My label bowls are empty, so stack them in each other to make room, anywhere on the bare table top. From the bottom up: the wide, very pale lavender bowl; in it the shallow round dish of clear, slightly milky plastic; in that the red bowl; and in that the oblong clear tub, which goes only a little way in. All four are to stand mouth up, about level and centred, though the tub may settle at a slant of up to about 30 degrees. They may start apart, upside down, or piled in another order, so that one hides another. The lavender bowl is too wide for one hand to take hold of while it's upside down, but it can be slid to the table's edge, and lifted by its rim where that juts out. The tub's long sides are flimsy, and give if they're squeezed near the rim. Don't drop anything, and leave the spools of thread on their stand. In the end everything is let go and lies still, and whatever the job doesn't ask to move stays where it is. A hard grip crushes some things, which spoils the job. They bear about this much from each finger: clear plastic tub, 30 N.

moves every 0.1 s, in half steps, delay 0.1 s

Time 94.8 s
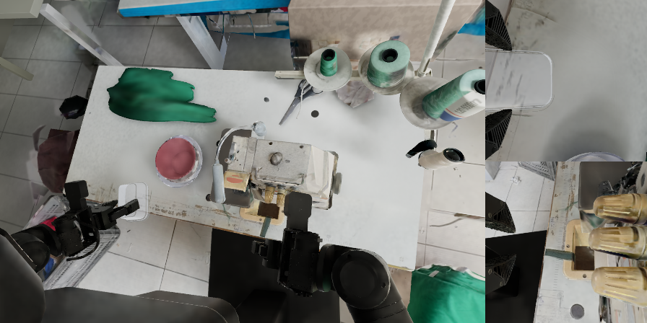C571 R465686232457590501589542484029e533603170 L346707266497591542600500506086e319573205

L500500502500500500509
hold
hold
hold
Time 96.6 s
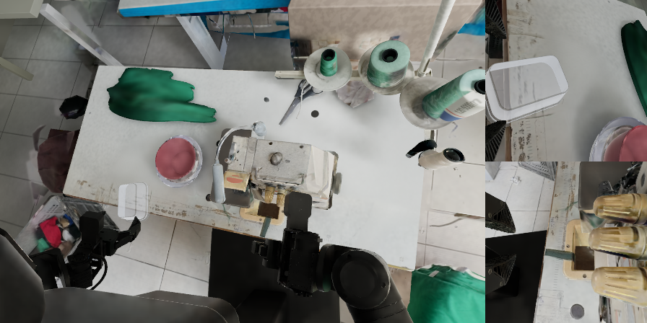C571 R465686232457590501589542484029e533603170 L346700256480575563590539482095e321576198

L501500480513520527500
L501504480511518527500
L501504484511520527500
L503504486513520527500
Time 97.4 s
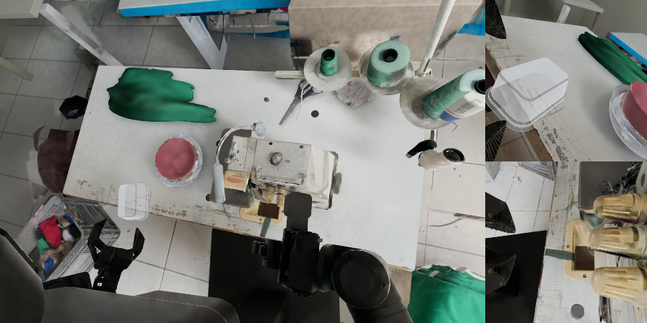C571 R465686232457590501589542484029e533603170 L346700252476550583559576471095e330587189

L502510494511520527500
L500512496511520527500
L502512498513520527500
L500514498513520527500
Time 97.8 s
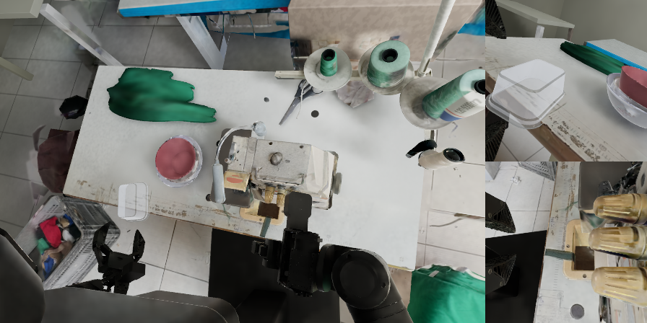C571 R465686232457590501589542484029e533603170 L346702251480537591538588472095e337594187

L500514498513520527500
L500514500514520529495e544542498
L502516500514520529495e548542499
L496514500513520527495
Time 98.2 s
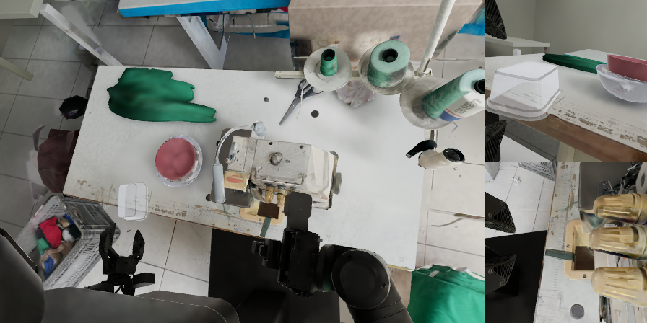C571 R465686232457590501589542484029e533603170 L347704250488524596515596478092e345602188

L496514504513520527500
L498510504507512518500
L502506504
hold
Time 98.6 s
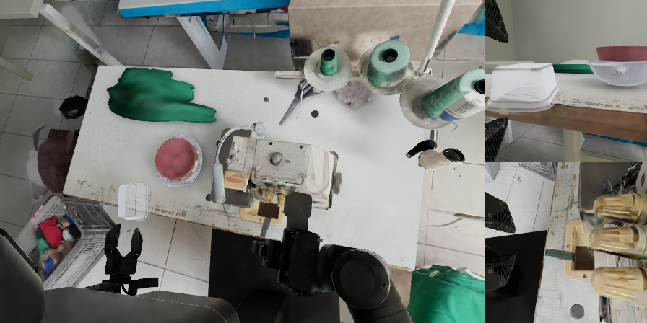C571 R465686232457590501589542484029e533603170 L346706251494517598501599483089e351609190

hold
hold
L499514520
L498528540
L499518554
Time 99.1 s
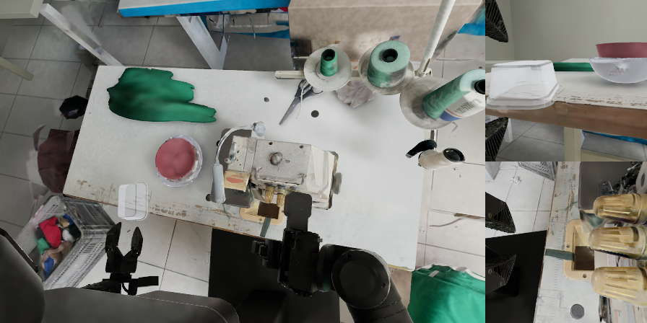C571 R465686232457590501589542484029e533603170 L346709254495518598501598482089e352609192

L499502552
L498482538
L495468528
L496450504506500500494
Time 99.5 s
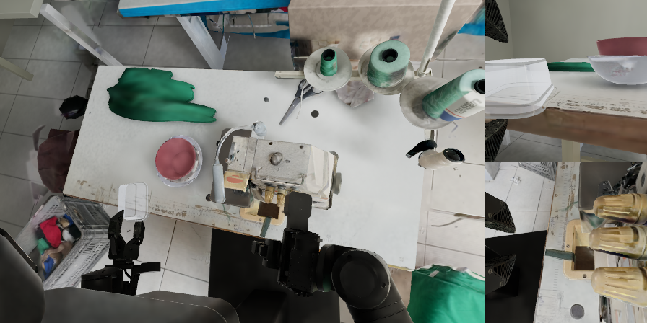C571 R465686232457590501589542484029e533603170 L346707263495517598501598483089e350609194

L499436490510500499494e468460458
L499436490514500499488e482470459
L492436496518498499488
L492450508526498501488
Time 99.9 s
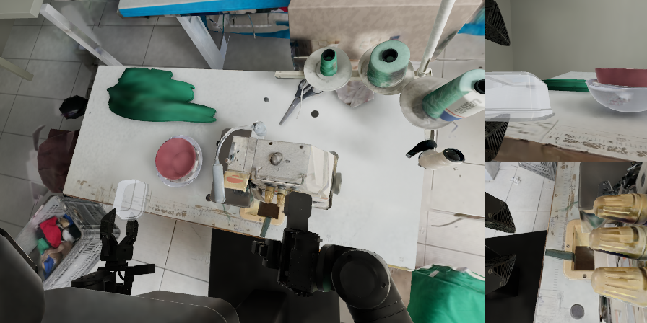C571 R465686232457590501589542484029e533603170 L346694262495507600501600493079e347605190

L495462514530500502488
L497468522528498503488
L497464528524498503488e528522509
L499462520514500501488e509500487
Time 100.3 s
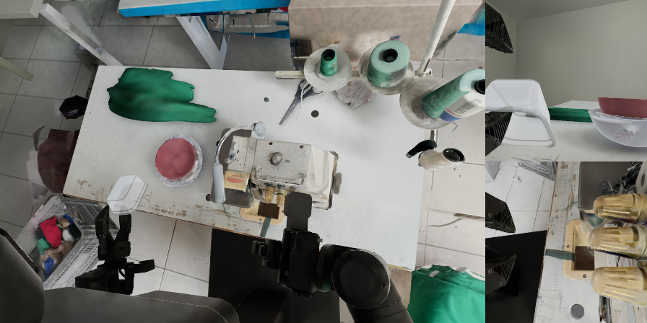C571 R465686232457590501589542484029e533603170 L347686266496487599499599513064e349607190

L491462511506498500488
L494478498502498500488
L496492498502500500488
L498498498500500500488
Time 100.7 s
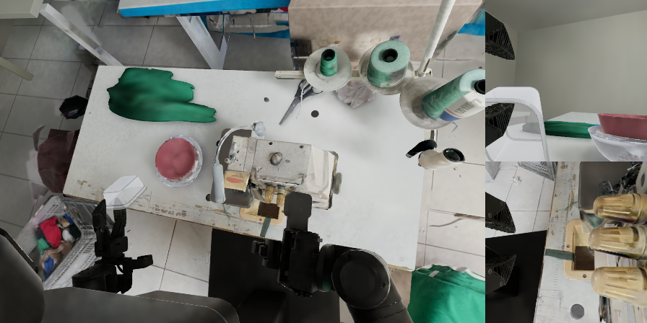C571 R465686232457590501589542484029e533603170 L346681267495484599499599516050e349606189

L498500500500500500488
L500498500500500500488
L498498500500500500488
L498500500500500500488
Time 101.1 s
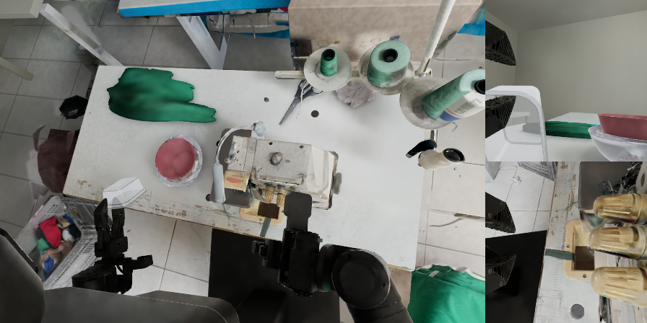C571 R465686232457590501589542484029e533603170 L346681267495484599499599516035e349606189

L498500500500500500488
L500500500500500500488
L500498500500500500488
L500500500500500500488
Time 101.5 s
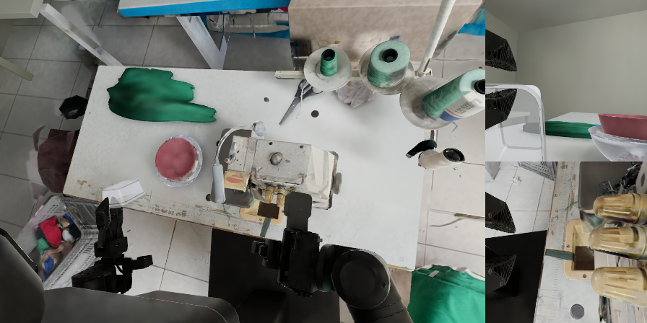C571 R465686232457590501589542484029e533603170 L346681267495484599500599516021e349606188

L500500500500500500489
L500500500500500500491
L500500500500500500492
L500500500500500500494
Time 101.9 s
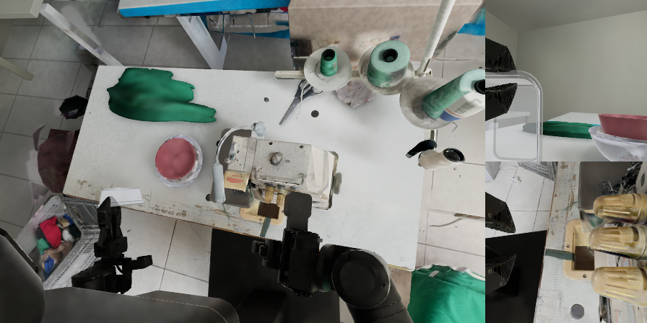C571 R465686232457590501589542484029e533603170 L346681267495484599499599516007e349606188

L500500500500500500495
hold
hold
hold
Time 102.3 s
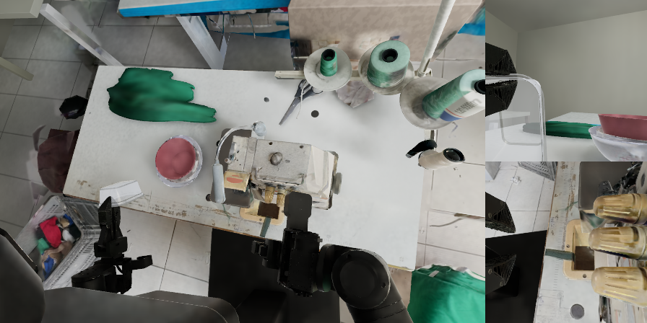C571 R465686232457590501589542484029e533603170 L346681267495484599499599516002e347604187

L500494500486494493504
L500486500471490486500
L502476494467492482500
L502478492467492482500
L504478494467490482500e456422468
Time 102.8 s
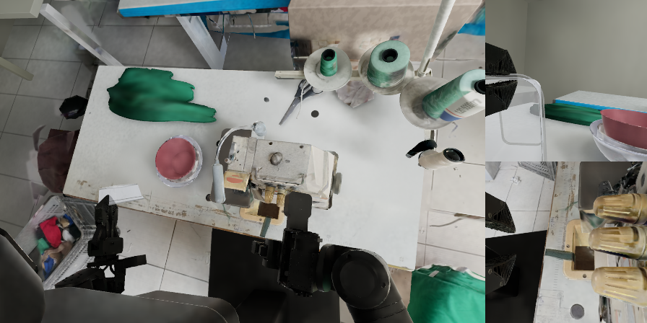C571 R465686232457590501589542484029e533603170 L345679268488505599508600496002e340594182

L504480496465490482500e459424478
L500480496467490484500
L500482500467492484500
L502486504467492482500
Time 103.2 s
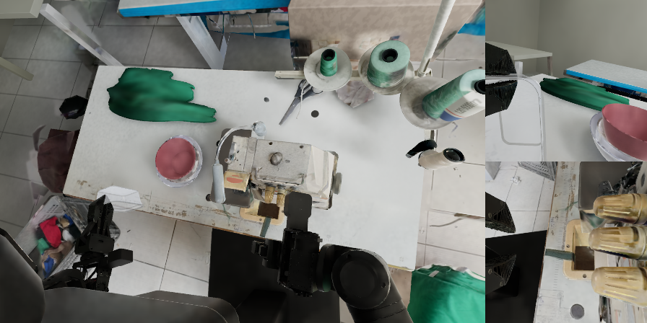C571 R465686232457590501589542484029e533603170 L345677267482531593522594473002e331579179

L500486508467492482500
L499488510467492484500
L499490512467492484500
L499494516467490484500
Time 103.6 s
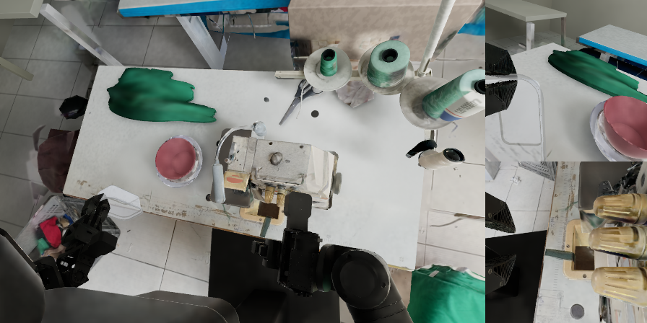C571 R465686232457590501589542484029e533603170 L344676269482559579538578450002e323567184

L497496518467490486500
L495494522469492486500
L493494524469492484500
L493494526469490484500
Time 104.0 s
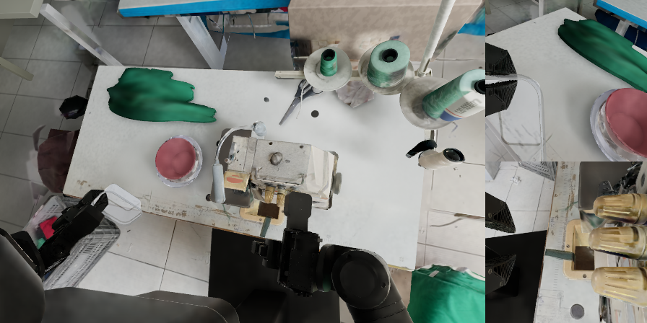C571 R465686232457590501589542484029e533603170 L344677270486580559551557435002e320563188

L493494528471490486500
L498492536471492486500
L500494536471490486500
L502492542471490486500
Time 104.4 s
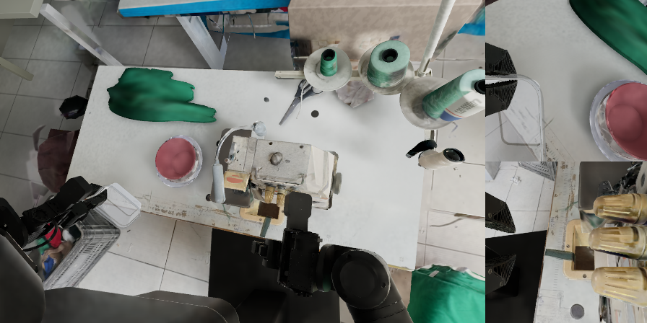C571 R465686232457590501589542484029e533603170 L344678273493593536562533428002e318564198

L506492542471490486500
L517490549471492486500
L530494544475494485500
L508490542486496495500e500488580
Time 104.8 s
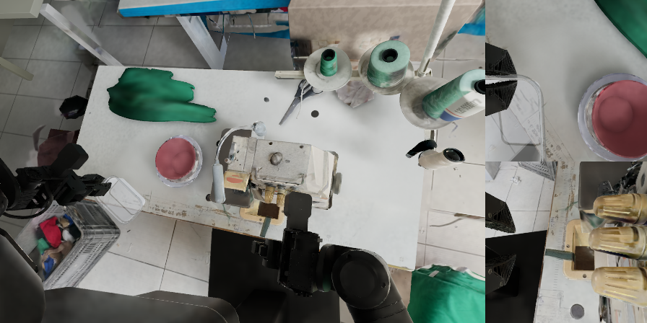C571 R465686232457590501589542484029e533603170 L351678278505599513569507428002e316566214

L514488537488496499500e516560529
L556488539485492491500
L581484556485494489500e543604554
L559486549494496492500
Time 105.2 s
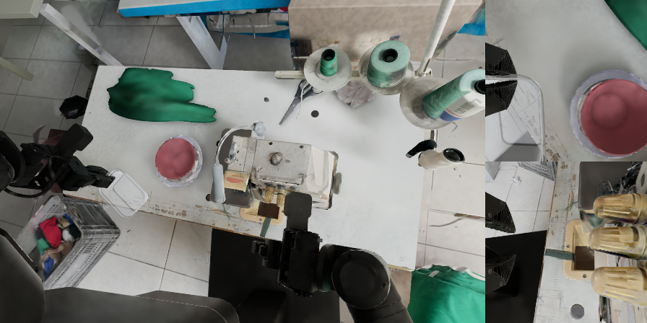C571 R465686232457590501589542484029e533603170 L356677281506600501572496431002e319573225

L554486545496498494500
L556490533490496495500
L576490540489498491500
L552492533494498494500e521500561
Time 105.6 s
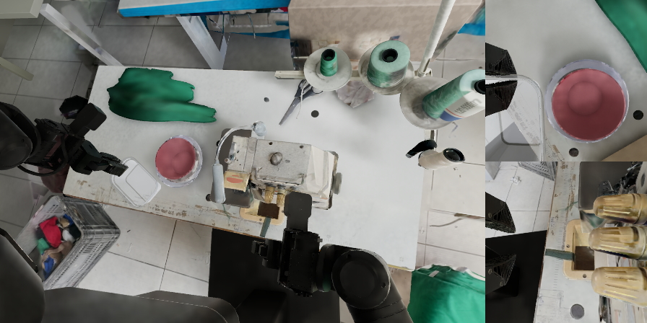C571 R465686232457590501589542484029e533603170 L366675287510599495573489432002e326583234

L540500540496498496500
L547508548494496496500
L559510547490498495500e542502576
L536506538494498498500
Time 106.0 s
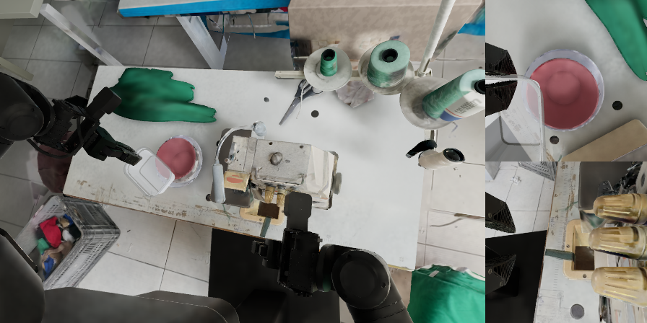C571 R465686232457590501589542484029e533603170 L378676295515598489574482435002e332584247

L520514537
L510524530
L509524526e514486529
L507520522e509482528
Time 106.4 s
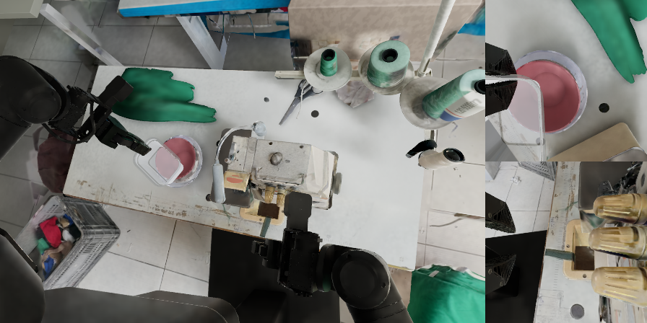C571 R465686232457590501589542484029e533603170 L381680301515598488574481436002e337584255

L499514522
L503512518
L505510514
L505510510
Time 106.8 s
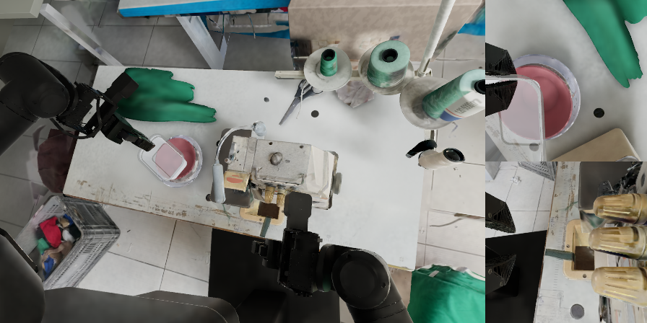C571 R465686232457590501589542484029e533603170 L381683304515598488574481436002e338582259

L505510510e505486516
L505510510e505484518
L497508514
L498504508
